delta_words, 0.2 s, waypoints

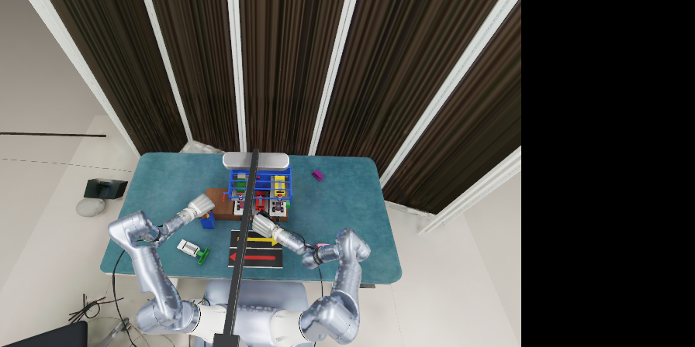R 25 1165 543, 13 84 52, -97 0 24, 27, tips -21 97 107, -39 120 132, -34 77 77, -48 82 64, -65 80 58. L -255 1163 563, -2 100 1, 68 0 73, 12, tips -6 103 109, 12 111 143, 13 82 72, 32 78 72, 49 80 66. Camera 1273, 0 82 57, 100 0 0

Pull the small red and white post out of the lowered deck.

R left 14 up 9 away 15 tipaway 7 ccw 6 tipright 1 open 5t500500499i500499500 L right 1 tipnear 1 ccw 10 tipright 1 close 12t500500500i500500500
